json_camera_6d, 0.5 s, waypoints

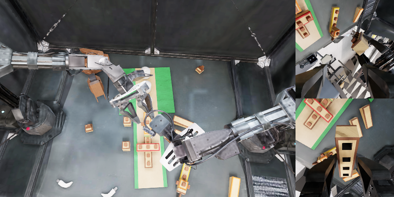R 109 162 661, 4 20 98, 70 -70 12, 31. L -11 66 655, 56 79 25, 71 -31 -62, 56. Camera 867, 1 -44 -90
{"right": {"position": [0.109, 0.162, 0.661], "rotation": [-0.712, -0.681, 0.169, 0.701, -0.703, 0.120], "gripper": 0.031}, "left": {"position": [-0.011, 0.066, 0.655], "rotation": [0.414, -0.530, 0.740, 0.715, -0.314, -0.625], "gripper": 0.056}}

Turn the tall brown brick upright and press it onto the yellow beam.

{"right": {"position": [0.077, 0.139, 0.670], "rotation": [-0.784, -0.612, 0.099, 0.603, -0.790, -0.109], "gripper": 0.000}, "left": {"position": [-0.016, 0.067, 0.650], "rotation": [0.152, -0.386, 0.910, 0.704, -0.604, -0.374], "gripper": 0.057}}
